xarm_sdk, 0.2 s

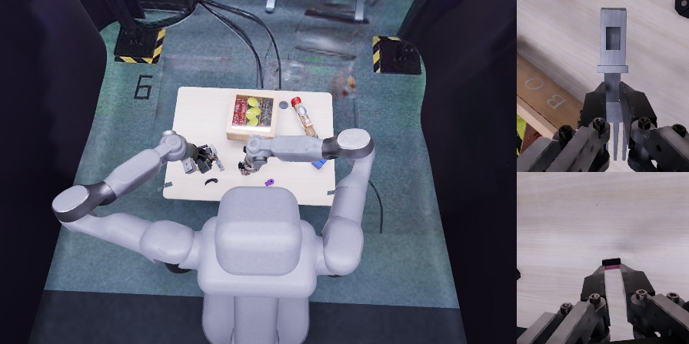R 372 78 34, -6 23 -97, 7 -97 -23, 15. L 417 205 110, 20 -40 -89, -35 82 -45, 13. Camera -40 0 1374, 30 1 -95, 4 -100 0
right.set_servo_cartesian([372.1, 78.1, 34.1, -166.6, 2.2, 4.8])
right.set_gripper_position(143)
left.set_servo_cartesian([416.6, 204.5, 109.8, -153.2, 1.6, -156.4])
left.set_gripper_position(121)

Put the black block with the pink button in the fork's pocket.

right.set_servo_cartesian([364.2, 84.7, 43.1, -165.4, 10.2, -13.8])
right.set_gripper_position(0)
left.set_servo_cartesian([412.1, 195.6, 103.0, -153.6, 1.5, -156.7])
left.set_gripper_position(0)
